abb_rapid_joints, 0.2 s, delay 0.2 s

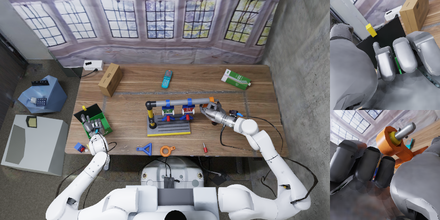R joints -76 -68 20 -132 -130 26 -30, 524 -205 300, 98 3 -19, 3 -100 0, 82, tips -65 -112 239, -65 -211 239, -21 -141 139, -5 -146 136, 10 -155 126. L joints 93 65 -14 -137 -138 -59 50, 468 515 249, 90 39 20, 27 -13 -95, 49, tips -50 135 230, -51 195 230, -19 148 133, 3 148 132, 18 157 122. Camera -38 34 1387, 43 1 -90, -1 -100 -2
T_ROB_R: MoveAbsJ [-76.2,-67.9,19.9,-131.8,-130.3,25.6,-29.9], vmax, fine, tool0;
T_ROB_R: g_MoveTo 81.8;
T_ROB_R: Set_thumb [-65.3,-111.9,238.8];
T_ROB_R: Set_index [-65.3,-210.6,238.8];
T_ROB_R: Set_middle [-21.2,-141.2,138.6];
T_ROB_R: Set_ring [-5.5,-146.1,136.0];
T_ROB_R: Set_little [9.7,-155.4,126.1];
T_ROB_L: MoveAbsJ [92.7,64.9,-14.1,-136.7,-138.2,-58.9,49.9], vmax, fine, tool0;
T_ROB_L: g_MoveTo 48.9;
T_ROB_L: Set_thumb [-49.9,134.6,229.7];
T_ROB_L: Set_index [-51.0,195.1,229.7];
T_ROB_L: Set_middle [-19.0,147.8,133.2];
T_ROB_L: Set_ring [2.6,148.2,132.1];
T_ROB_L: Set_little [18.4,156.7,121.6];

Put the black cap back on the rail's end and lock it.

T_ROB_R: MoveAbsJ [-80.2,-66.1,24.1,-134.1,-130.9,26.6,-30.5], vmax, fine, tool0;
T_ROB_R: g_MoveTo 86.0;
T_ROB_R: Set_thumb [-65.9,-110.5,238.4];
T_ROB_R: Set_index [-65.9,-211.9,238.5];
T_ROB_L: g_MoveTo 48.5;
T_ROB_L: Set_thumb [-50.0,134.6,229.7];
T_ROB_L: Set_index [-51.2,195.7,229.8];
